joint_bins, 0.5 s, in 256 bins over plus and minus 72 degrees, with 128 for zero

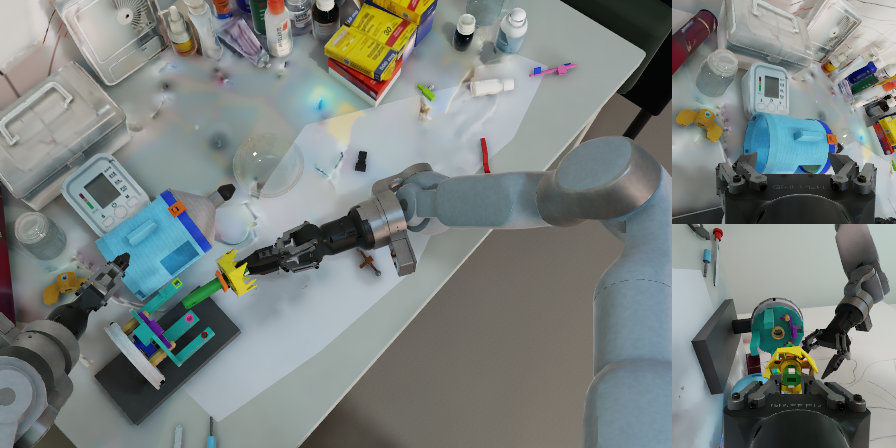R joints -5 47 -88 64 -39 34 62, 496 -81 132, 26 96 3, 12 -6 99, 22. L joints 20 -39 30 -96 -124 30 -32, 589 82 176, 49 -53 -69, -7 -81 58, 85. Camera 126 24 1280, 28 -21 -94, -59 -81 0

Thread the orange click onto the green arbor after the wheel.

129 141 126 110 111 130 141 0 121 128 148 146 177 127 158 245
